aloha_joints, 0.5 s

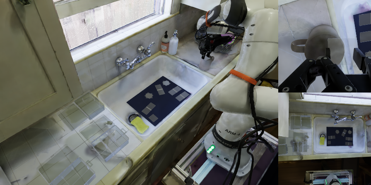R joints -52 35 2 -99 -1 133 -37, 429 -508 117, -1 2 -100, 22 98 2, 46. Camera -49 565 868, 51 -46 -73, -67 -74 0
[-0.907, 0.608, 0.042, -1.723, -0.012, 2.324, -0.654, 0.52]

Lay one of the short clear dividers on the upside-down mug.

[-0.907, 0.616, 0.041, -1.723, -0.011, 2.350, -0.654, 0.06]
